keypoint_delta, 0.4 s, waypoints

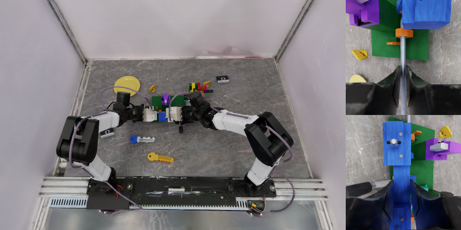R 3 886 484, -71 62 32, -2 -48 88, 29. L -159 920 519, 67 63 38, 2 50 -86, 9. Camera 962, -3 88 48, 100 3 0

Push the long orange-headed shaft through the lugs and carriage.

R498500499499485527500512475 L515501502503494506503502491
